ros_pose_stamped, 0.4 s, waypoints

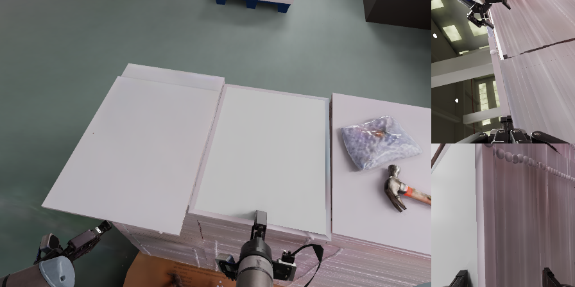R 396 -54 -10, 77 1 -64, -64 0 -77, 88. L 292 339 42, 84 -55 3, 15 17 -97, 0. Camera 132 10 768, 55 12 -83, 21 -98 0
right_pose: {position: {x: 0.3955, y: -0.0543, z: -0.0100}, orientation: {x: -0.640, y: 0.640, z: -0.298, w: 0.304}}
right_gripper: {position: 0.0876}
left_pose: {position: {x: 0.2923, y: 0.3393, z: 0.0424}, orientation: {x: -0.259, y: 0.647, z: -0.588, w: 0.411}}
left_gripper: {position: 0.0004}

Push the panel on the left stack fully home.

right_pose: {position: {x: 0.3902, y: -0.0532, z: -0.0129}, orientation: {x: -0.642, y: 0.640, z: -0.296, w: 0.301}}
right_gripper: {position: 0.0873}
left_pose: {position: {x: 0.3527, y: 0.3392, z: 0.0417}, orientation: {x: -0.256, y: 0.651, z: -0.590, w: 0.403}}
left_gripper: {position: 0.0000}
